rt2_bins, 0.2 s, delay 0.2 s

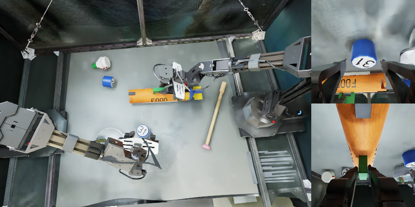R 128 -58 90, 2 68 -73, -100 4 1, 16. L -48 37 56, 49 -8 -87, 16 99 0, 60. Camera -181 -17 835, 32 -1 -95, -9 -100 -1

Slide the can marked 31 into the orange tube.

0 128 128 128 128 128 128 255 131 128 124 128 128 128 1
